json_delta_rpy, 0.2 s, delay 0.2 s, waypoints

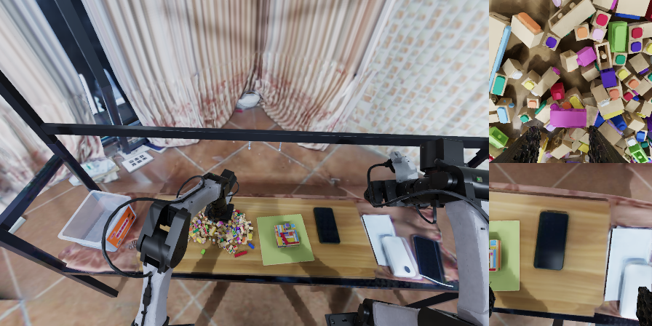R 273 -356 326, 49 0 -87, -1 -100 0, 94. L 367 127 38, -2 0 -100, -23 -97 0, 34. Camera -48 63 843, 67 -5 -74, -6 -100 1

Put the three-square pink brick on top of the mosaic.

{"right": {"position": {"x": -0.1, "y": 0.0, "z": 0.1}}, "left": {"position": {"x": 2.7, "y": -1.0, "z": -7.7}, "rotation": {"roll": -0.1, "pitch": -0.4, "yaw": -0.2}}}
